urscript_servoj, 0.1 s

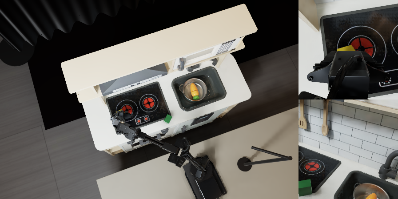R joints 41 26 -18 -27 65 63, 380 245 95, 50 -12 -86, -25 -97 -1, 38. Camera 65 238 1425, 24 -10 -97, -41 -91 0
servoj([0.7165, 0.4579, -0.3136, -0.4679, 1.1418, 1.1055])
rq_move(68)

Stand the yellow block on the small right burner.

servoj([0.7094, 0.4589, -0.3148, -0.4701, 1.1482, 1.1044])
rq_move(255)
